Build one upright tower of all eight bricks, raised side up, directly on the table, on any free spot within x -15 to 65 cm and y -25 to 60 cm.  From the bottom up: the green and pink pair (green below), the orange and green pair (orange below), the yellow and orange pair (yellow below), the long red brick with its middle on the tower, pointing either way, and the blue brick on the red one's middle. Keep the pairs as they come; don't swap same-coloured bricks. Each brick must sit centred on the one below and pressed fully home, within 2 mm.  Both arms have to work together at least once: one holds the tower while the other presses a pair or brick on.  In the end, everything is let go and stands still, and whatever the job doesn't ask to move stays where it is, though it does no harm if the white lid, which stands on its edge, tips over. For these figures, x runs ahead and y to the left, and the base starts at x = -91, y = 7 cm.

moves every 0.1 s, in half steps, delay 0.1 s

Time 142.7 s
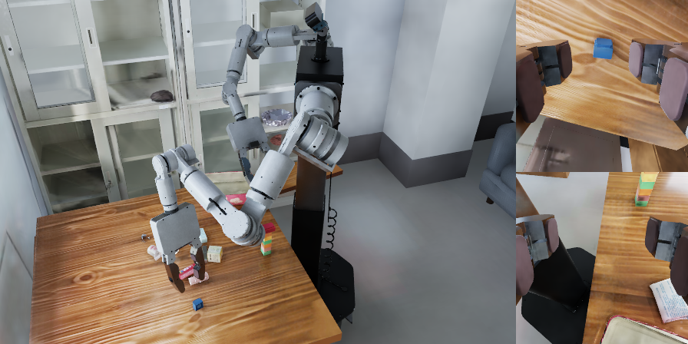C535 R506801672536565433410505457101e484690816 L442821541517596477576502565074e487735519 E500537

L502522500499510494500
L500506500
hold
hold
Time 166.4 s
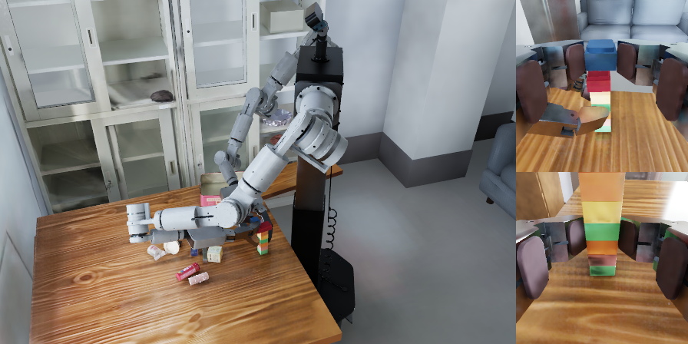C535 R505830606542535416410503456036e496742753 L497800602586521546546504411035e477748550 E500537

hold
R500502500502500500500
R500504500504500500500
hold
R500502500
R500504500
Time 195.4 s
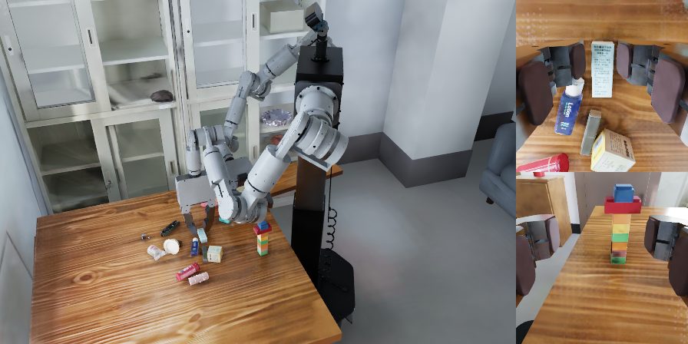C535 R499812637544522413410505456101e487736785 L439839632500600500594500535043e479757568 E500537

L502510500500500500505e513512507
Le511512509
hold
hold
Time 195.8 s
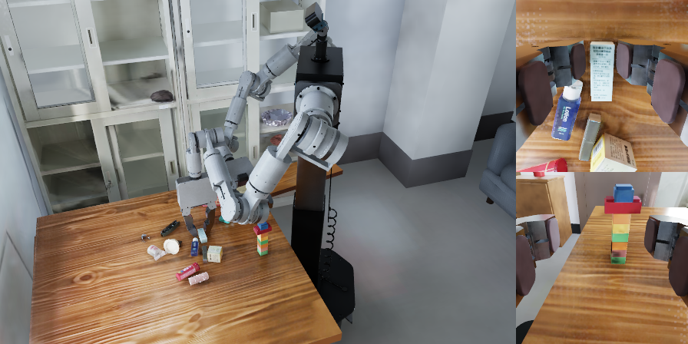C535 R499812637544522413410505456101e487736785 L439840632500600500594500535047e481759568 E500537

hold
hold
hold
hold
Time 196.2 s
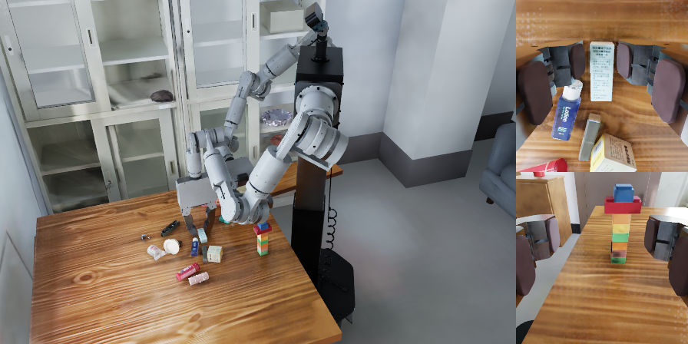C535 R499812637544522413410505456101e487736785 L439840632500600500594500535048e481759568 E500537

hold
hold
hold
hold
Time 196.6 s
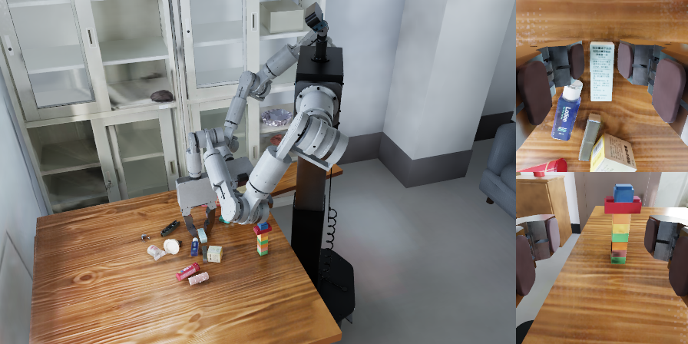C535 R499812637544522413410505456101e487736785 L439840632500600500594500535047e481759568 E500537

L500500500500500500483
L500498500500500500485
hold
hold
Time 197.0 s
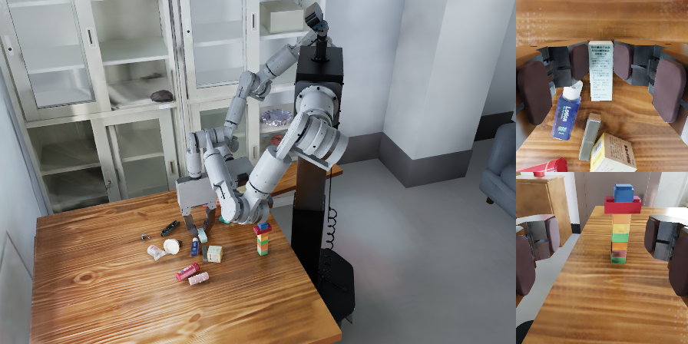C535 R499812637544522413410505456101e487736785 L439840632500600500594500535029e481759568 E500537

hold
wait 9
L500498500500490500500
L502496502500480500500
L507494505500470500500
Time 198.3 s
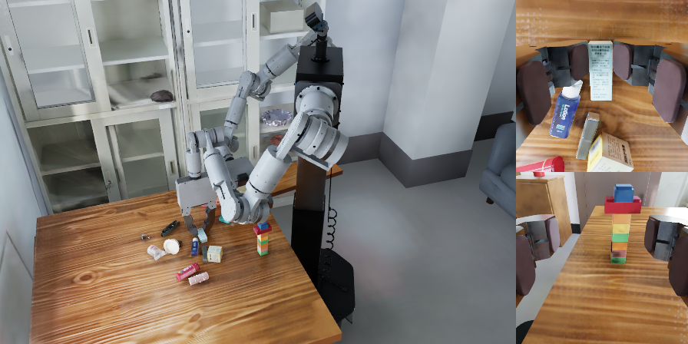C535 R499812637544522413410505456101e487736785 L439840632500600500591500542029e482760570 E500537

L511496509502462500500
L513498510502458500500
L513500510500454500500e530526535
L511504509500462500500e528522533
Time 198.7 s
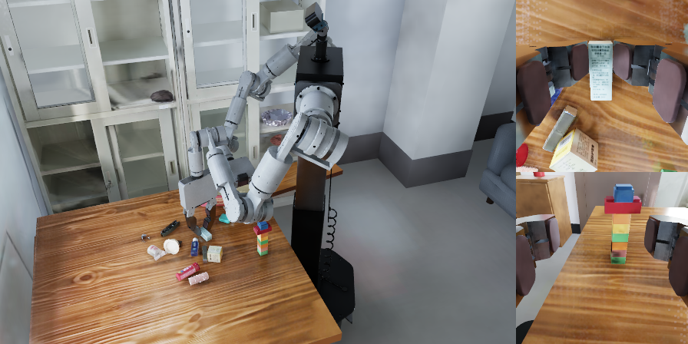C535 R499812637544522413410505456101e487736785 L441839633499600500572501569029e486763573 E500537

L511506511502470498500
L507504505500478500500
L504504502500484500500
L502504502500492500500
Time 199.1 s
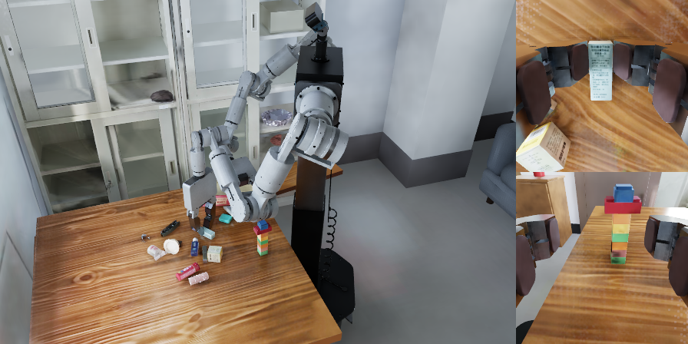C535 R499812637544522413410505456101e487736785 L443840634500600500559500581029e489766578 E500537

hold
hold
hold
L502498500500500500519
L500496500500500500519
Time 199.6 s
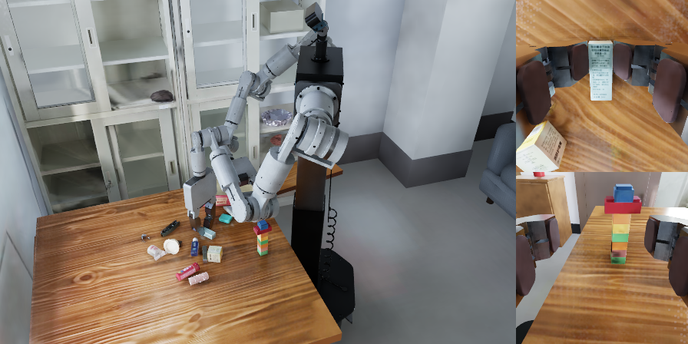C535 R499812637544522413410505456101e487736785 L442840634499600500558500581036e490766578 E500537

L500484500500500500505
L500470500
L498452502
L498438502
